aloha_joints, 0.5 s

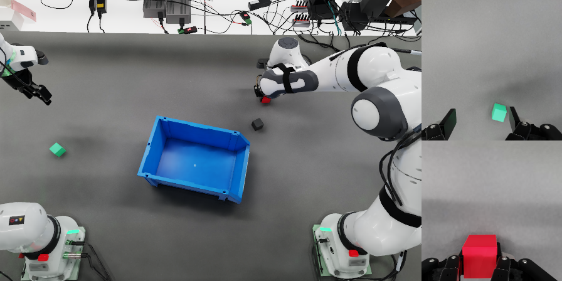R joints 16 37 4 -107 -5 143 23, 594 -295 13, 0 0 -100, 4 -100 0, 37. L joints 8 -9 -1 -138 2 126 27, 454 590 217, -5 2 -100, -36 -93 0, 74. Camera -58 -3 1037, 39 -3 -92, -1 -100 3
[0.146, -0.158, -0.014, -2.402, 0.037, 2.205, 0.474, 0.83, 0.274, 0.641, 0.077, -1.861, -0.091, 2.487, 0.404, 0.41]

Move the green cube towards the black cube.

[0.150, -0.221, 0.078, -2.844, 0.035, 2.627, 0.824, 0.83, 0.273, 0.546, 0.088, -1.906, -0.084, 2.437, 0.390, 0.00]
